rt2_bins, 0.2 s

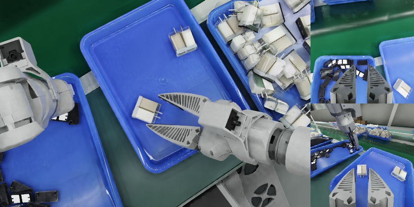R 516 -13 57, 67 46 -59, 57 -82 1, 53. L 659 146 51, 26 -6 -96, -22 -98 0, 44. Camera 416 63 767, 17 -11 -98, -54 -84 0

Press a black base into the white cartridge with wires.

0 129 130 126 130 128 130 143 129 127 127 129 130 126 159
